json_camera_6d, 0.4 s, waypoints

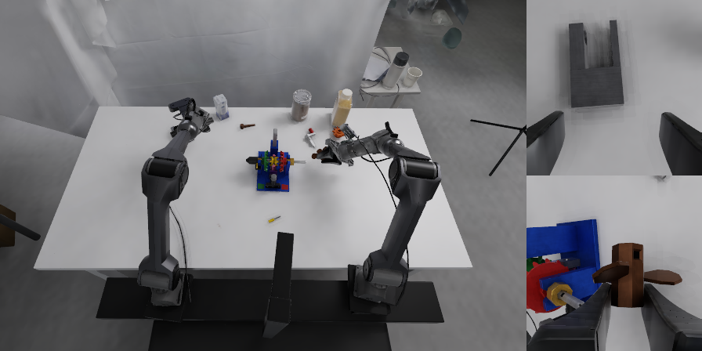R 220 -66 1053, -72 19 67, 67 46 58, 23. L -277 -168 1088, -32 7 95, 86 -40 32, 67. Camera 927, 2 -52 -85
{"right": {"position": [0.220, -0.066, 1.053], "rotation": [0.196, -0.866, 0.460, 0.669, 0.461, 0.583], "gripper": 0.023}, "left": {"position": [-0.277, -0.168, 1.088], "rotation": [-0.402, -0.913, -0.071, 0.858, -0.403, 0.319], "gripper": 0.067}}

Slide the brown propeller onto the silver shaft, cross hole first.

{"right": {"position": [0.218, -0.061, 1.051], "rotation": [-0.001, -0.946, 0.325, 0.720, 0.225, 0.656], "gripper": 0.000}, "left": {"position": [-0.304, -0.170, 1.104], "rotation": [-0.480, -0.870, -0.115, 0.808, -0.489, 0.329], "gripper": 0.067}}
